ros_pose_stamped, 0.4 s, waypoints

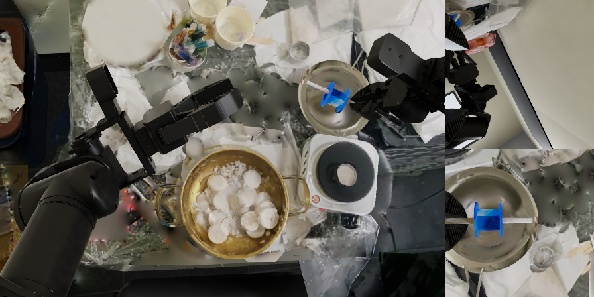R 402 -210 63, 12 27 -96, 91 -42 0, 7. L 386 43 179, 41 -87 25, -48 2 88, 72. Camera 160 190 877, 19 -17 -97, -3 -99 17
right_pose: {position: {x: 0.4024, y: -0.2101, z: 0.0627}, orientation: {x: -0.833, y: -0.533, z: -0.125, w: 0.079}}
right_gripper: {position: 0.0071}
left_pose: {position: {x: 0.3862, y: 0.0425, z: 0.1788}, orientation: {x: 0.612, y: 0.001, z: 0.337, w: 0.715}}
left_gripper: {position: 0.0720}

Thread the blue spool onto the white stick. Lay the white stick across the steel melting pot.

right_pose: {position: {x: 0.4025, y: -0.2087, z: 0.0614}, orientation: {x: -0.833, y: -0.533, z: -0.125, w: 0.079}}
right_gripper: {position: 0.0196}
left_pose: {position: {x: 0.3861, y: 0.0425, z: 0.1787}, orientation: {x: 0.612, y: 0.000, z: 0.337, w: 0.715}}
left_gripper: {position: 0.0725}
